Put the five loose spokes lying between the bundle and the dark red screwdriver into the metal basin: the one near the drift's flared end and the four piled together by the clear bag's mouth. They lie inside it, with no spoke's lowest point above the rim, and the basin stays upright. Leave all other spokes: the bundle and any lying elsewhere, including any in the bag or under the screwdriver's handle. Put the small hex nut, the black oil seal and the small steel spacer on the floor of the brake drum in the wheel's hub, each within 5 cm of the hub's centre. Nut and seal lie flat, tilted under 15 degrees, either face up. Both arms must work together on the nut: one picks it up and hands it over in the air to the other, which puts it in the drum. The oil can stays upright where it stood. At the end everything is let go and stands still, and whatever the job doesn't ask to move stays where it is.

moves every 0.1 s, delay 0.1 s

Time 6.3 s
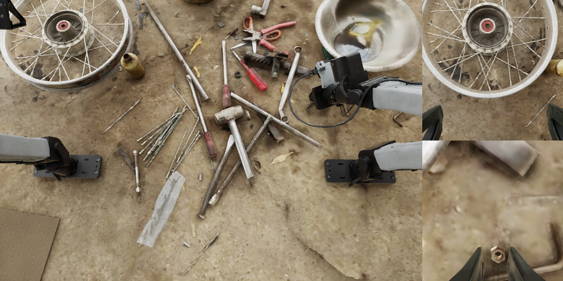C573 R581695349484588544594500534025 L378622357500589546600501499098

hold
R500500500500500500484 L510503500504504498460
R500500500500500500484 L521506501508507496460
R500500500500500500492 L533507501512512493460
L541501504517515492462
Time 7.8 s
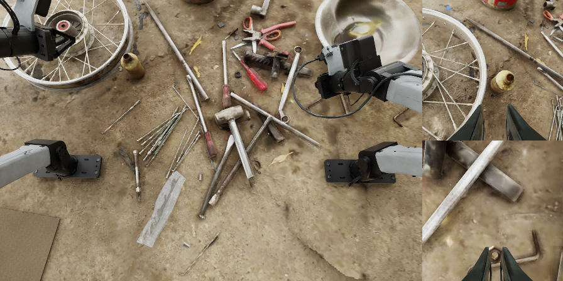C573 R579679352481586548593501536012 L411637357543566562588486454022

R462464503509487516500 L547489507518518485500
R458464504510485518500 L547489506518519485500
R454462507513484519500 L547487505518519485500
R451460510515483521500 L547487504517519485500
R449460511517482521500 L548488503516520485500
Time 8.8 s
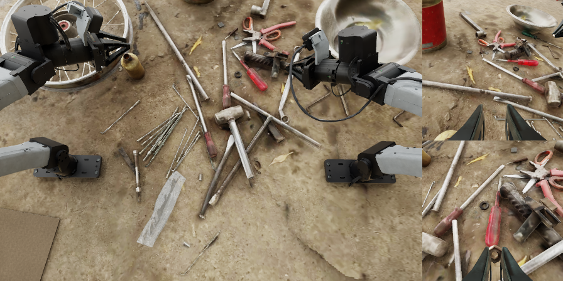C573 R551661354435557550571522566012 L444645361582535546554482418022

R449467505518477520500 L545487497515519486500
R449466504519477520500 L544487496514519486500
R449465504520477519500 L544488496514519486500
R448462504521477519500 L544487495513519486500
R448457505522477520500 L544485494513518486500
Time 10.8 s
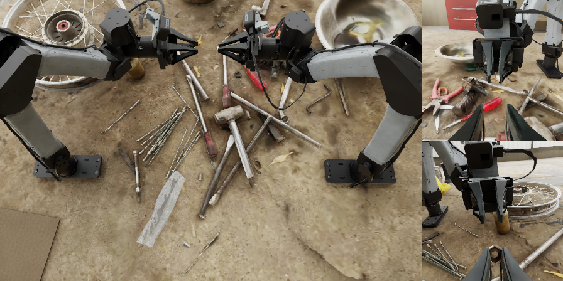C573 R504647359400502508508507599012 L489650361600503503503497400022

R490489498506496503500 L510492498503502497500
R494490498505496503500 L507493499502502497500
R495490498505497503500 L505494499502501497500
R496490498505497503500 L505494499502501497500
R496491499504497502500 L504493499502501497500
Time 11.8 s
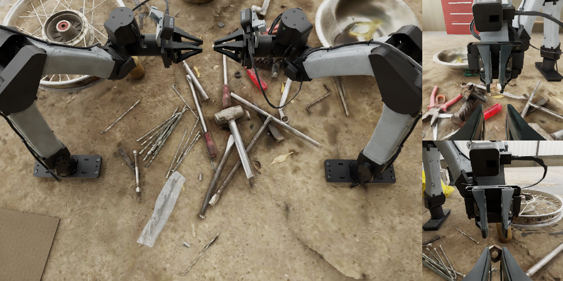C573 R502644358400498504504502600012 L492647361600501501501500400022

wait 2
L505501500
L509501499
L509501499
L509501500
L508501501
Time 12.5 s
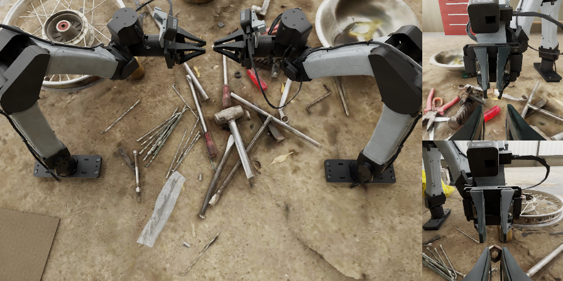C573 R501644358400499504504502600012 L495647360600500499499500400022

L506501502
L506502502
L507502502
L509503502
L510503501
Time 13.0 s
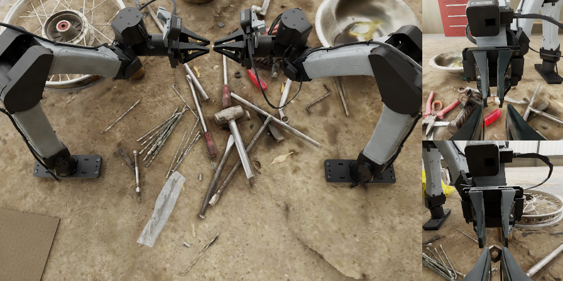C573 R501644358400499504504502600012 L497647360600500499499501400022

L506504502
L503504502
L501505503
L500505503
L500505502
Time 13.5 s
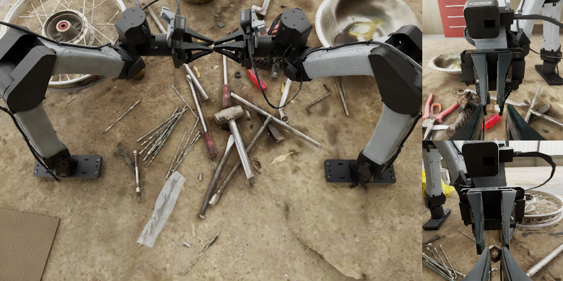C573 R501644358400499504504502600012 L499646360600499499499501400022

L500504502
L500504502
L500503501
L500501501
hold
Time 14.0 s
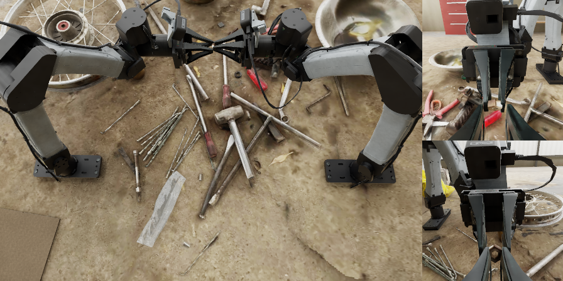C573 R501644358400499504504502600012 L499648360600501500500500400022

L500500500500500500486
L500499500500500499486
L500499500500500499494
hold
hold
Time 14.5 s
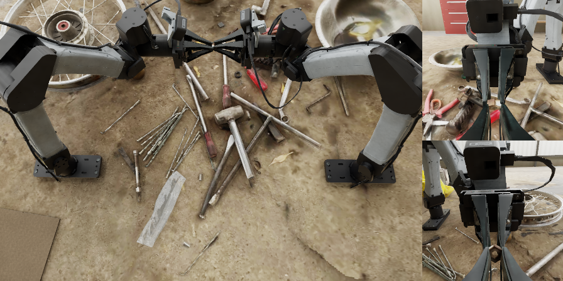C573 R501644358400499505505502600012 L499648360600501500500499400012

hold
hold
hold
hold
hold
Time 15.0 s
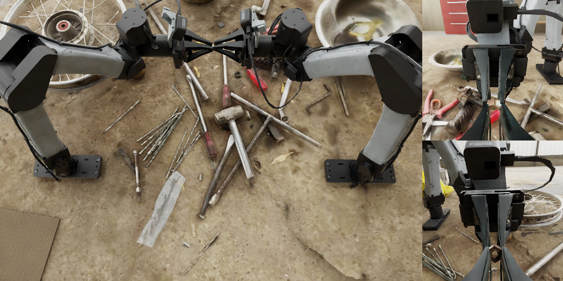C573 R502644358400499505505502600012 L499648360600501500500499400012

R500499499500499500540
R500499499500499500540
R500500500500499500529
R500500500500500500507
hold
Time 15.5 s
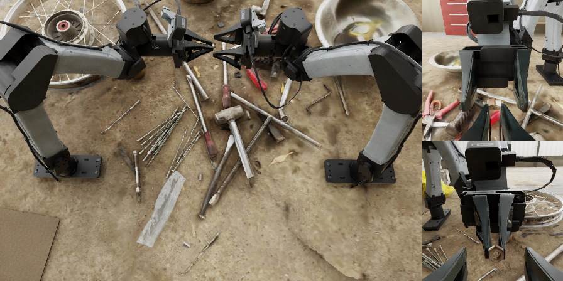C573 R501644358400498504504502600055 L500647360600500500500499400012

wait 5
R505501500 L493501500
R509501500 L486501501
R514501499 L476501501501499502500
R518502497500500499500 L467497503502497502500
R518500494501500498500 L459489505504495502500
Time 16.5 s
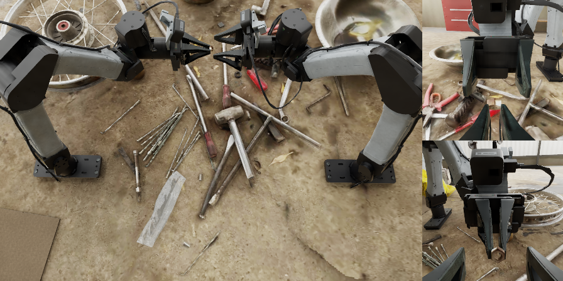C573 R503646357400500503503504600057 L495652361600504503503497400012

R516494493503500498500 L456485506506493503500
R512492487505499496500 L455489506506492506500
R509494484505498494500 L456495507506491508500
R504501479506498491500 L456500509505490511500
R500507476506497488500 L456504510504488513500
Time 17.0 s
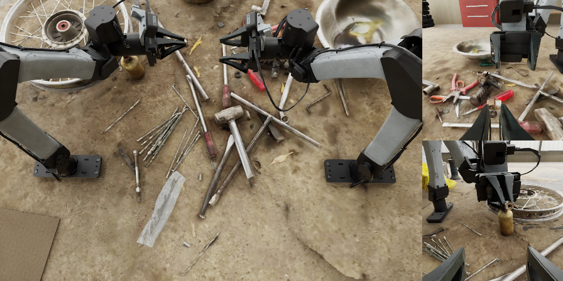C573 R506645355400503503503500600057 L479647364599508514514503401012

R495511471506496485500 L455505511504488514500
R494513471507496483500 L455507510503487515500
R493512474508496483500 L454510511503488517500
R492509477509496483500 L454512510502488518500
R492507479510495484500 L454513510501488519500
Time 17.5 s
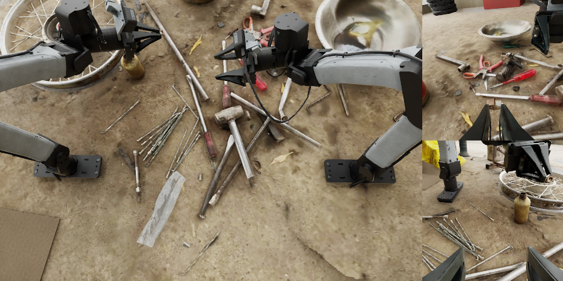C573 R501649343403523495493491599057 L460647371591523534531514406010

R493507479510495484500 L454510510501489519500
R494507479510494484500 L455507511501490520500
R494507479510493485500 L455503512502491520500
R500500500500500500500 L500500500500500500500
R500500500500500500500 L500500500500500500500
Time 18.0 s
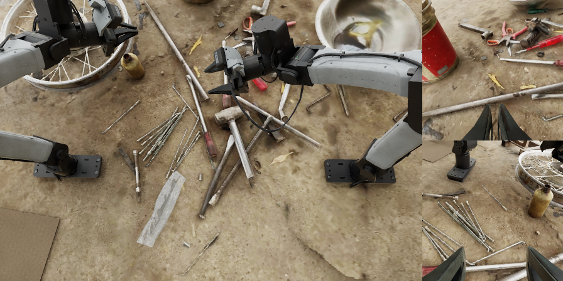C573 R495652334408538489482483597057 L444650377579540547541522412009

R502501502 L505500497
L498498500
R502501501 L498497500
R502501501 L498497500
R494507509497505497470 L496497499500500499513
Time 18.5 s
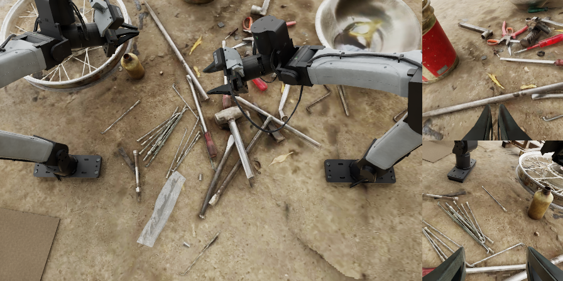C573 R496652335408537490483483597057 L446651376580539545540522411009

R486512515495510495470 L495496498500500499513
R477519523493516493483 L494495497500500499507
R472522525492519491500 L493494494
R470522526492521491500 L492493492
R471521529492523492500 L491492490
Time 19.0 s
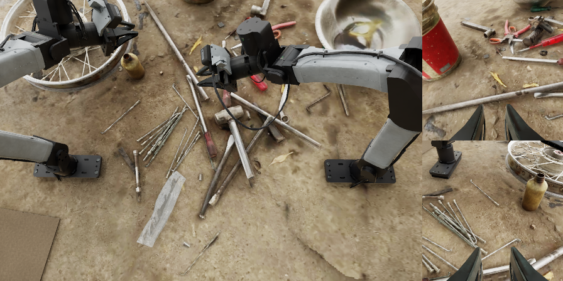C573 R488657341410543499494489599028 L444650377579539547541522412021

R473522530492524492500 L492492488
R474524531492525493500 L492493487499503500500
R474525530493525493500 L492495487499503500500
R475525529494525494500 L491495487499503500500
R475526529495524495500 L491493487499503499500
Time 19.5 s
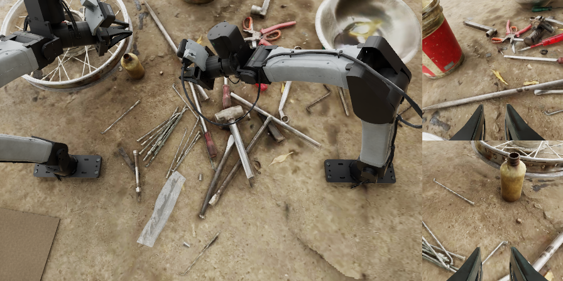C573 R475666351416551518519496598028 L441648376579539548542522412021

R476526529495524495500 L491493486499503499500
R477527529495524496500 L492493486499503499500
R479527527496524496500 L493494486500504499500
R488521519497518497500 L496495488500504499500
R491520516498516497500 L497496488499503499500
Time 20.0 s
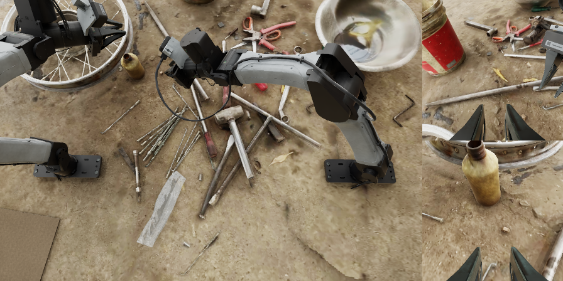C573 R463676361425556536543500590028 L437647374579539548542522412021

R492518514498514498500 L497496489499503499500
R489515515499514499500 L497496489499503498500
R491516511499511499500 L497495490500503498500
R495516507499509499500 L498496490500503499500
R497514506500507499500 L498496490500503499500
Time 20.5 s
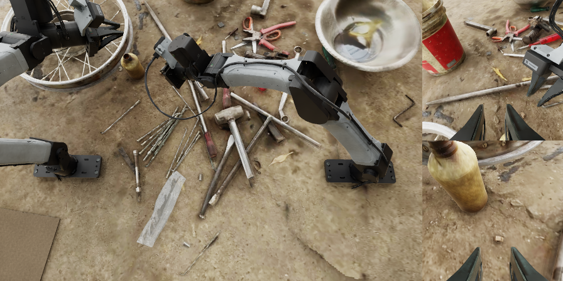C573 R458682366432558545555501583028 L436646373579539547542522412021

R497512505500507499500 L498497490
R496510505500506499500 L499497490
R496509504500505500500 L499496490
R497510503500505500500 L499496490
R497510503500504499500 L499497490
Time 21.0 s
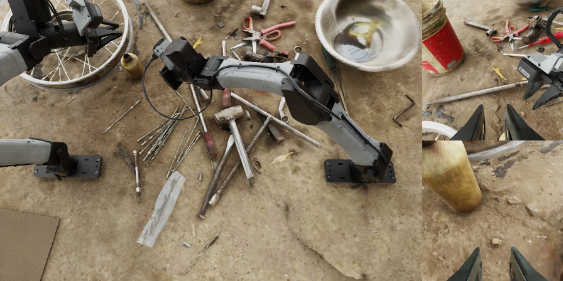C573 R457685368435559547559501581028 L436646373579539547541523412021

R497507503501504500500 L499497491
R498505501501503500500 L499498491
R499503500 L500498491
R499503500 L500497491
R499503500 L500498493
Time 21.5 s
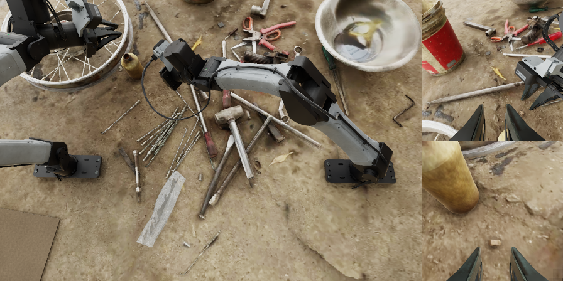C573 R457687368436559549561501579028 L435645372580539546541522411021

R499503500 L500500495
R499503500 L500502498
R499502500 L500502499
hold
R499498502
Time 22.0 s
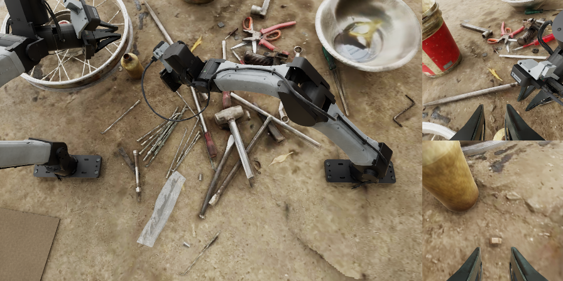C573 R457688368437560550562500579028 L436645370581538545539521411021

R499497502
R499498501
R499498501
hold
hold
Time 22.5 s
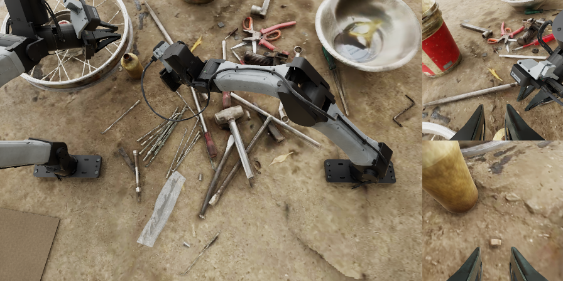C573 R456688368437559550562500578028 L435645370581538545539521411021

hold
R497505504
R495511507
R496512507
R499515506
R499512505
R499507504
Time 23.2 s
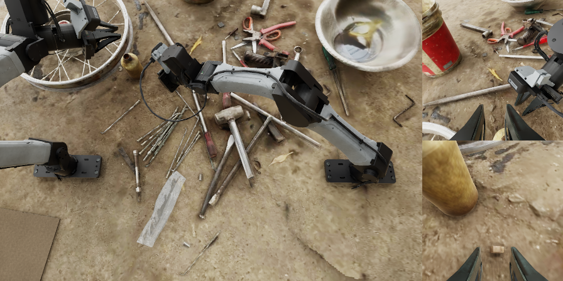C573 R454692369436558550562500578028 L435645370581538545539521411021

R499506503500499500500
R500508503
R500507503
R499508504
R499508504
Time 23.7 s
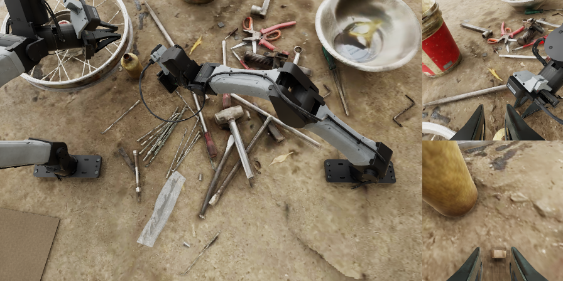C573 R453694370436558551562500578028 L435645370581538545539521411021

R499506504
R501504504
R501502503
R501500503
R501499503
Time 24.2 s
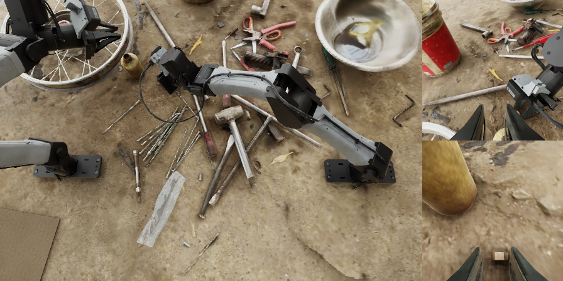C573 R452696370436558551562500578028 L435645370581538545539521411021

R502500503
R502501503
R502501502
hold
hold
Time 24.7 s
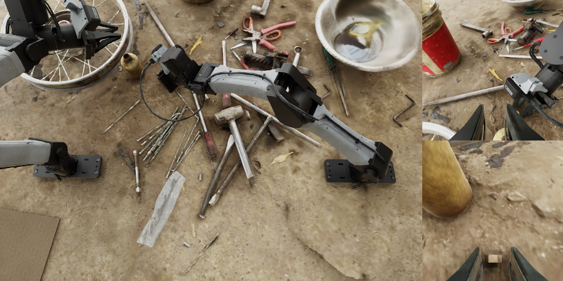C573 R453696372436558551563500578027 L435645370581538545539521411021

R499501498
R500501498
hold
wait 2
R500501499500500499482
R500501499500500499482
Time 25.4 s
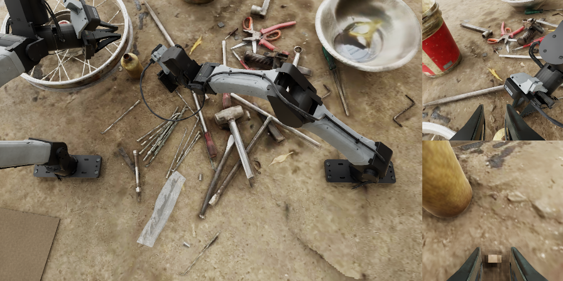C573 R453696372436558551562500578023 L435645370581538545539521411021

R500500499500500499491
hold
hold
hold
R500500500500500500505
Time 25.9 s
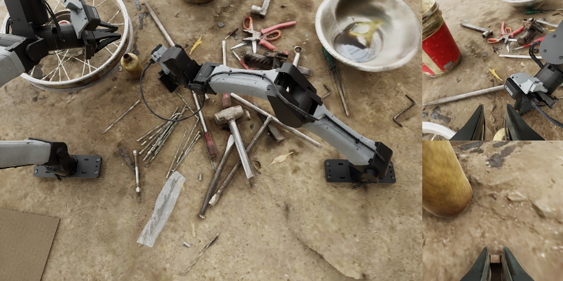C573 R453696372436558550562500579014 L435645370581538545540521411021

hold
R503493498
R506486496
R509479494
R512471492
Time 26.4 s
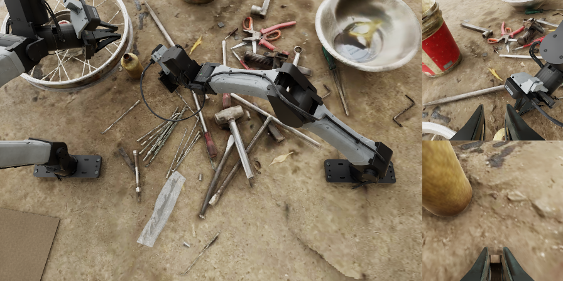C573 R453696371436558550562500579014 L435645370581538545540522411021

R515467493497501497500
R517462496496501497500
R525460496493503494500
R533461494489504491500
R543468494486506488500
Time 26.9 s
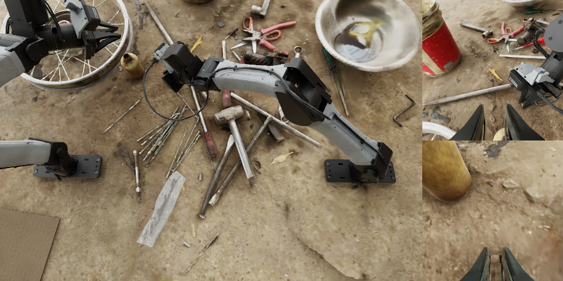C573 R459692369441566547562499579014 L435645370581538545540522411021

R549475495484508486500
R551480494483509486500
R550480492482509486500
R551481490482509486500
R550480489482509486500
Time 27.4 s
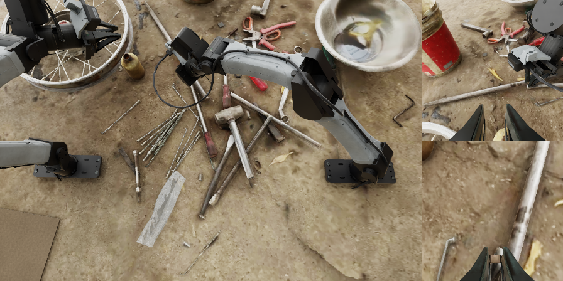C573 R476690368462585536569500573014 L435645370581538545540522411021

R550485488482509486500
R548488488483509486500
R537492488487507489500
R530501488489506491500
R526510488490505492500
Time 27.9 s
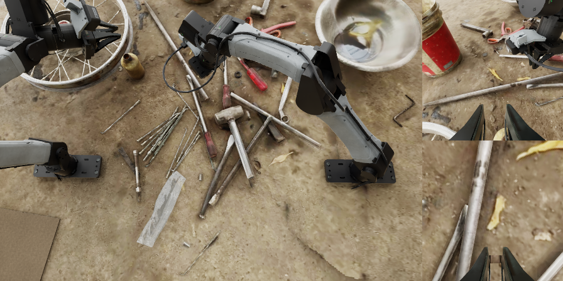C573 R489687368476594526574500567014 L435645370581538545540522411021

R519509490493504494500
R516511493494504494500
R513515494494503494500
R511513495495503495500
R509514496495503495500
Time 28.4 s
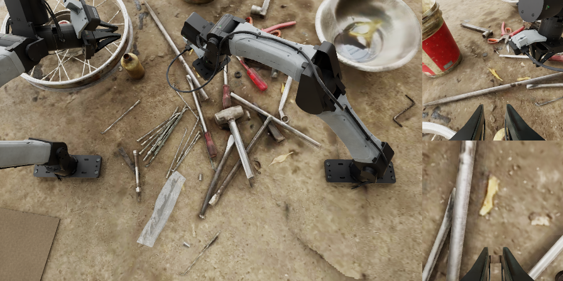C573 R492689366482596521576500566014 L435645370581538545540522411021

R509512497496502496500
R507510498496502496500
R508511497496502496500
R508511497495502495500
R509512496495502495500
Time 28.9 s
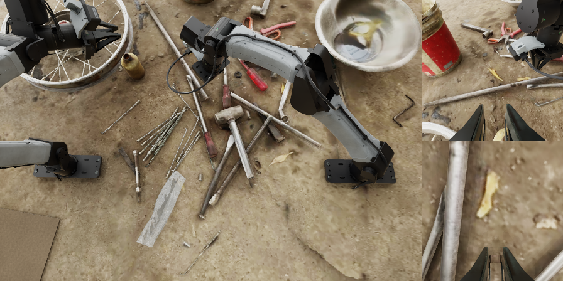C573 R492693366485597519576499565014 L435645370581538545540522411021

R508508497495502495500
R510506496496502496500
R509503496497502497500
R511502495497502497500
R509500496497502497500
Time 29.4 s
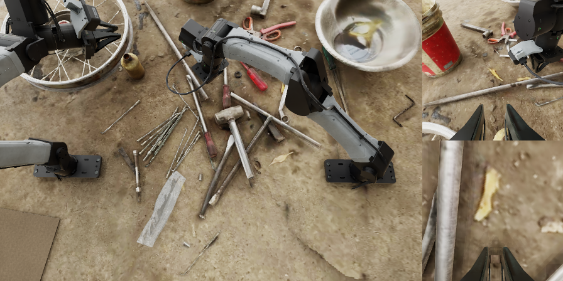C573 R493697366487598517576499565014 L435645370581538545540522411021

R507498497498502498500
R506496498
R504497499
R503497499
R501496499
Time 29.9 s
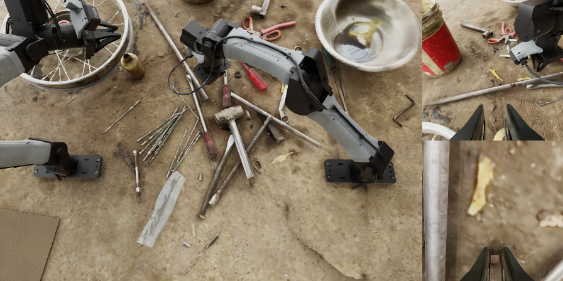C573 R494697366489598515577498564014 L435645370581538545540522411021

R500495499
R500495499
R499495500
R499495500
R499495500
R499496501
R499496501
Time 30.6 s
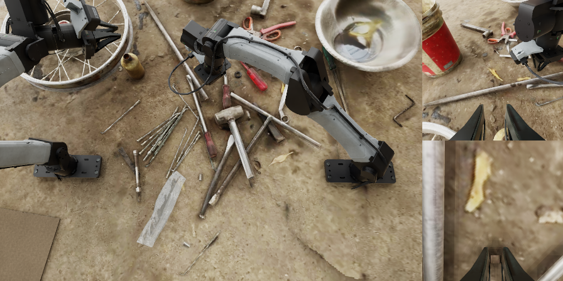C573 R495697365490598515577498564014 L435645370581538545540522411021

R499498501
hold
hold
hold
hold
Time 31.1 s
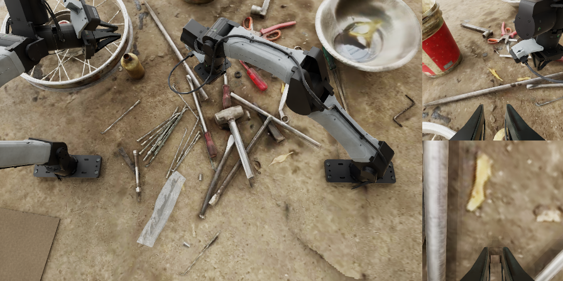C573 R495696365490598515577498564014 L435645370581538545540522411021

hold
hold
R499500501500500501514
R499500500500500500510
R499500500500500500506
hold
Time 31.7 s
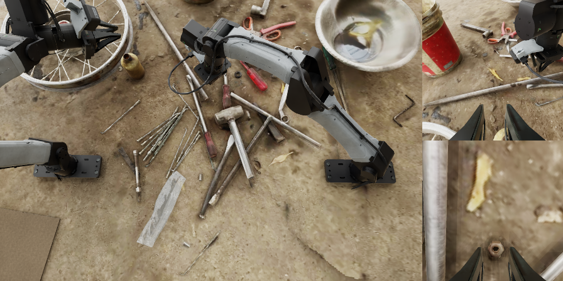C573 R495697365490598515577498564024 L435645370581538545540522411021

hold
hold
hold
hold
R501503499
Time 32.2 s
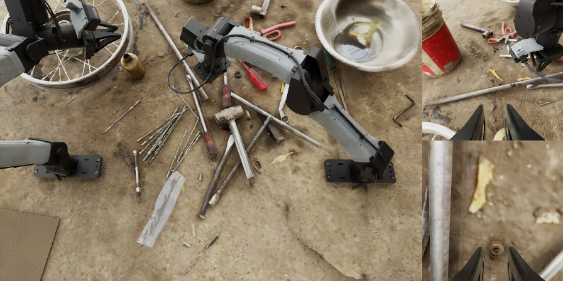C573 R494695366489598516577499564024 L435645370581538545540522411021

R502496499501500501500
R501489499503499504500
R501487499503497505500
R496479503505494507500
R493478506507487509500
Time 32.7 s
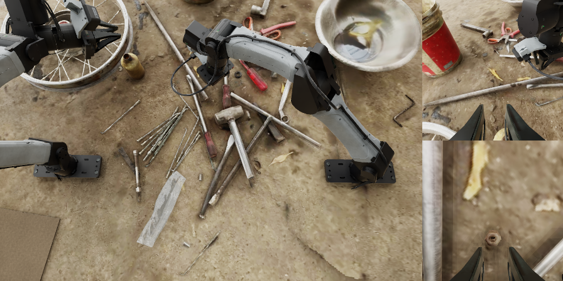C573 R497695364489598515576499564024 L435645370581538545540522411021

R497484505506481509500
R500488503507477509500
R498487505509476512500
R496485505510475514500
R492482505511474516500
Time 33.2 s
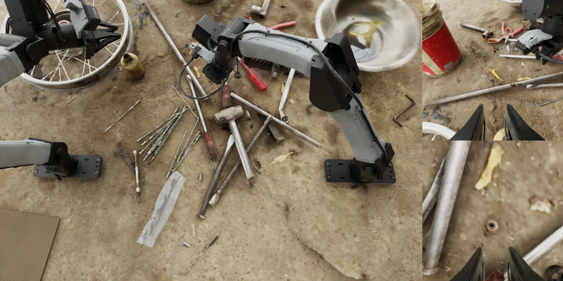C573 R499691363478596516562501579024 L435645370581538545540522411021

R490482506511474516500
R490483506511475515500
R490488505508482512500
R491491503506488509500
R491493502504493506500
